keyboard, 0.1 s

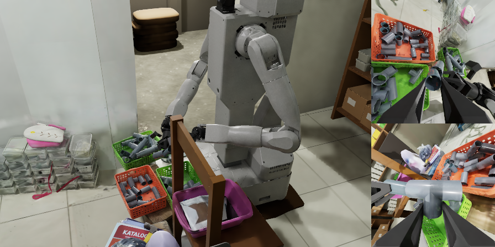R -118 1229 1490, -8 31 -95, -61 74 29, 38. L -83 1154 1429, -74 66 15, -28 -51 81, 30. Base. Camera 1411, 0 56 83, 100 0 0

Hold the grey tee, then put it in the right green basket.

R> a1 r1 x38 L> a3 r1 w2 x30
